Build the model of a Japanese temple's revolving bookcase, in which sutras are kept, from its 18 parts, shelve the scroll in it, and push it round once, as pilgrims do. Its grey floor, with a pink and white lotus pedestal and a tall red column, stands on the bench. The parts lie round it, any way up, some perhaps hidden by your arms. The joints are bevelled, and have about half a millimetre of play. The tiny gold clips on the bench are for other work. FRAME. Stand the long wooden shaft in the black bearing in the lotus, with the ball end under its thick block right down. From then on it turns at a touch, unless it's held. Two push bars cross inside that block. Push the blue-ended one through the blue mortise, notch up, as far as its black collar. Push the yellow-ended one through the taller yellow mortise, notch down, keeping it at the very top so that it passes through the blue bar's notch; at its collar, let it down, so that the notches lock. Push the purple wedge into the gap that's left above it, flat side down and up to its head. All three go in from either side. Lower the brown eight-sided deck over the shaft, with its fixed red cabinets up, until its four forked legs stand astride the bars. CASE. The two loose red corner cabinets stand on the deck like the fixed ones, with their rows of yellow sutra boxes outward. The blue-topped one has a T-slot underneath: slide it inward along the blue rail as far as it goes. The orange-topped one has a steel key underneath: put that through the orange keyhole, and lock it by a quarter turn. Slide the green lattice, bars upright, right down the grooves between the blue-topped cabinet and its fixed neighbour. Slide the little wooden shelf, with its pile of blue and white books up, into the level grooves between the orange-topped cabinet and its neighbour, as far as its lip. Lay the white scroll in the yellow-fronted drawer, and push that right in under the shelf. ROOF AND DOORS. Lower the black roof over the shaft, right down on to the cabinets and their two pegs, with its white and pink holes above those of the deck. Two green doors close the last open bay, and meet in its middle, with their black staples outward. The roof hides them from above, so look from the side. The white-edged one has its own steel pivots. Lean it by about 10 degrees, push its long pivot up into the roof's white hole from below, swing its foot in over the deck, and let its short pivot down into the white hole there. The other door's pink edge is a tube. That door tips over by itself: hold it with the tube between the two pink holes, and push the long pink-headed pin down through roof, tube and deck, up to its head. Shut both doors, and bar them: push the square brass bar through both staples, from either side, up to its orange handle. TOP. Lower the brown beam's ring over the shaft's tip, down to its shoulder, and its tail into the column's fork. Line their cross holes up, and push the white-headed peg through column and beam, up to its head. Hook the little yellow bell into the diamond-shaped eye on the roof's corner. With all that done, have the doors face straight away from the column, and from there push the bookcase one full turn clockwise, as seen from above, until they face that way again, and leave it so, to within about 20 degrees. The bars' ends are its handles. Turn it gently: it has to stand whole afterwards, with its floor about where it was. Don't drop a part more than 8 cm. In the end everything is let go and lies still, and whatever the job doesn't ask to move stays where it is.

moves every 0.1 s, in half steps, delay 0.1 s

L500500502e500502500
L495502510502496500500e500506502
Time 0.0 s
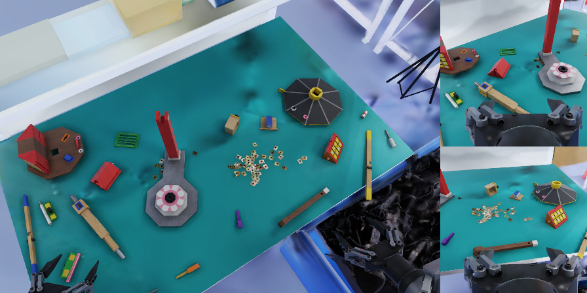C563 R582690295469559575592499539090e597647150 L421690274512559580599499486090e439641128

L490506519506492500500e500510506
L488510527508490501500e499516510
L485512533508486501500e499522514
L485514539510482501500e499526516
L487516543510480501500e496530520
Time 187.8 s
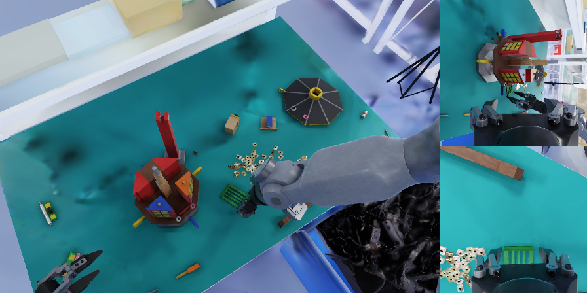C563 R520725317479597514446500416065e593583296 L443665269558549565531413537081e396566154

R500500504500500502460
R502500504500500500460
R502502504500500500460
R502502504500500500460
R502500500500500500460
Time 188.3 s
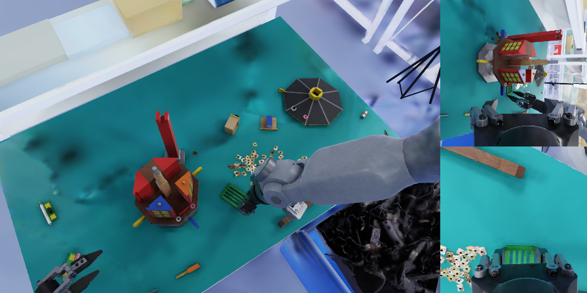C563 R519725318478597514446499416051e593583295 L443665269558549565531413537081e396566154

R502490500
R500478500
R500448502
R498424500
R496444502
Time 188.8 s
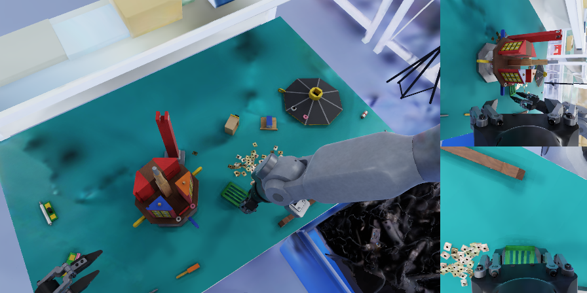C563 R520719318479597513446500416051e594579294 L443665269558549565531413537081e396566154

R496478500
R500498496
hold
hold
R502494506502502502490e504496496
R506484525505500508490e519490487
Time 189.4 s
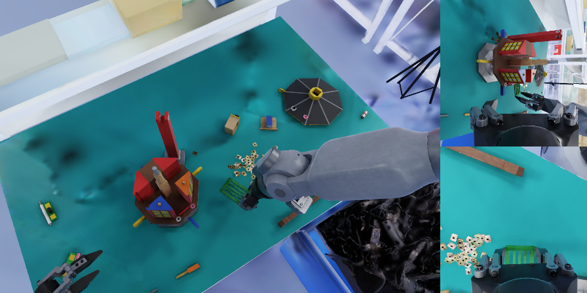C563 R519714318478596514446500416051e597575291 L443665269558549565531413537081e396566154

R512466549513498519490e540482473
R521448568518496526490e560474457
R530430571520492530490e573472444
R535416561521486534490e582474430
R543408544523480536490e589480419
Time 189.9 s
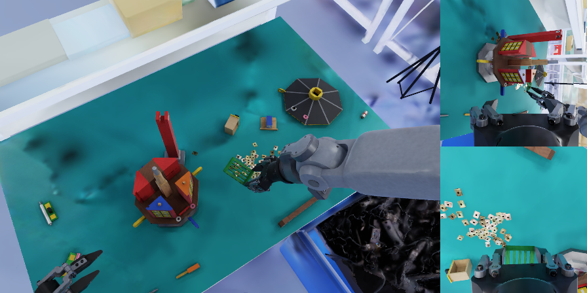C563 R522701331456587524452500412051e609571282 L443665269558549565531413537081e396566154

R547408510523470534490e589490411
R550416474522462530490e586500405
R553432444518458528490e580512404
R553450418514456523490e571522409
R552470404513456517490e561530417
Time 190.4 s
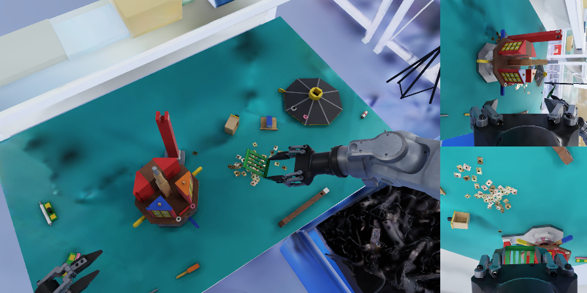C563 R533680325427566517483506402051e630570260 L443665269558549565531413537081e396566154

R546484399511458513490e550532426
R539494409509464509490e539532441
R532502430508472505490e528526456
R517502457504482502490e514518475
R507500483502494502490e505508490
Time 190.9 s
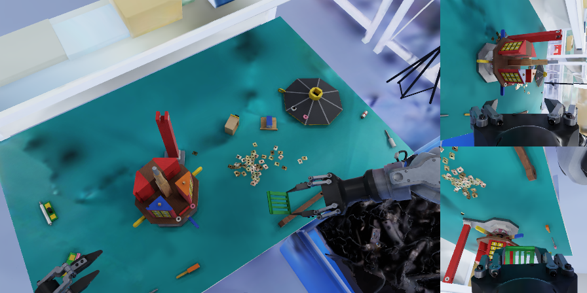C563 R543678302419559496515514402051e641577245 L443665269558549565531413537081e396566154

hold
hold
hold
hold
L527510512510510505460
